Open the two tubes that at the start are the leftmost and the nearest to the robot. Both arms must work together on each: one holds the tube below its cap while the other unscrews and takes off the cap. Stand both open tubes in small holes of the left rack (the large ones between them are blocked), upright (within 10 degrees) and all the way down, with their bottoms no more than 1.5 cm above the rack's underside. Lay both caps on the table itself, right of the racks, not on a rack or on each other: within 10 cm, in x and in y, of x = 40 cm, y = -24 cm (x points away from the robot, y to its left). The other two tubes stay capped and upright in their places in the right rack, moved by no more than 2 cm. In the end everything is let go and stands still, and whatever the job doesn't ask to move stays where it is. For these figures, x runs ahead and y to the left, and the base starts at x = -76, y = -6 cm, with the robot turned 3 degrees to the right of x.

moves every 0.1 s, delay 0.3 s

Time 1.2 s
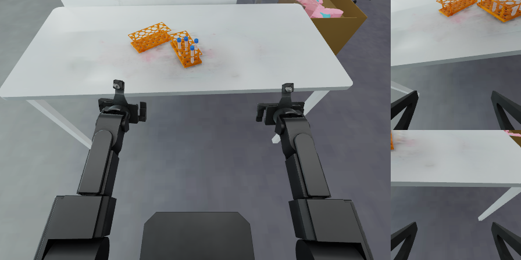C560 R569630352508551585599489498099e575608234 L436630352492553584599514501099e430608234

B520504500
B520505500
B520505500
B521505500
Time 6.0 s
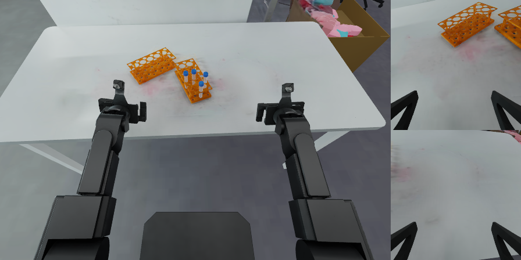C561 R569631346510551585599489495099e571610228 L436631349494553584599514498099e426610232

B521505500
B521504500
B521504500
B521504500
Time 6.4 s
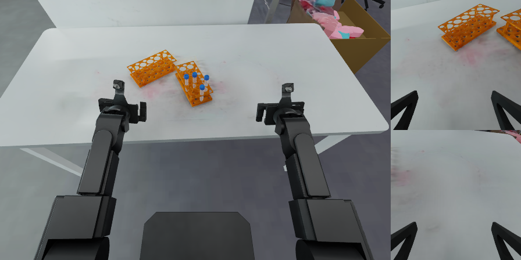C560 R570631351509551585599489497099e575610233 L437631352493553584599514500099e430609234

B520504500
B520505500
B520505500
B520505500
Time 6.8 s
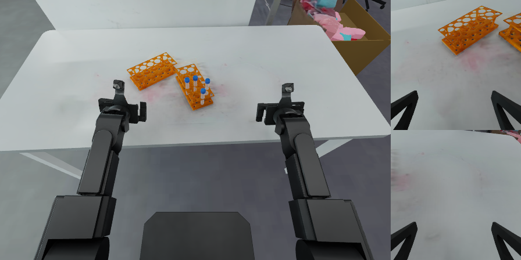C561 R572628350508551585599489497099e577607232 L439628350492553584599514500099e432607233

B520504500
B520504500
B520504500
B521504500
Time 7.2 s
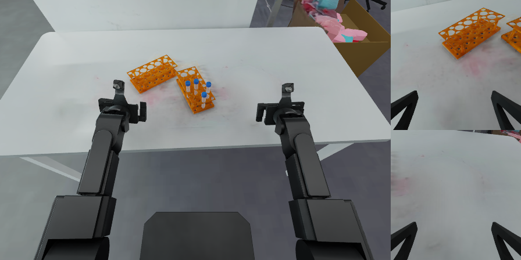C560 R577626352508551585599489497099e582605234 L444626353493553584599514500099e437604236

B521505500
B521505500
B521505500
B520504500
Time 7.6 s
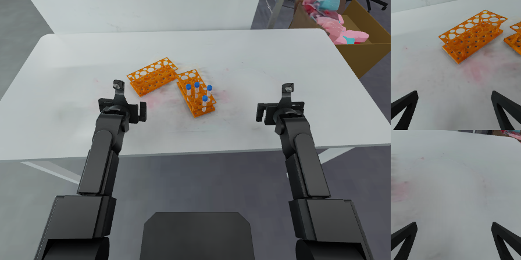C561 R573628350509551585599489496099e577607232 L440628351493553584599514500099e432607234

B520504500
B520504500
B520504500
B520504500
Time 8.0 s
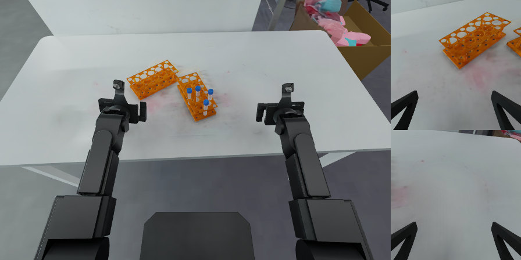C561 R571628348509551585599489497099e575606229 L438628348493553584599514500099e430606231

B520505500
B520505500
B521505500
B521504500
